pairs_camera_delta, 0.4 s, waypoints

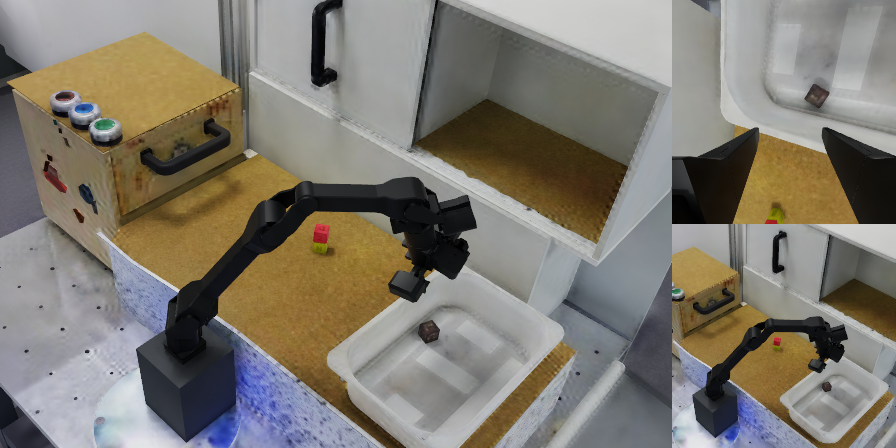R 188 107 1479, 23 59 78, -55 74 -40, 58. Camera 1184, 6 -76 -65

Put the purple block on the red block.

position x=+7 y=+93 z=+27 rotation rx=+5.0 ry=+1.7 rz=+16.5 grip=+1
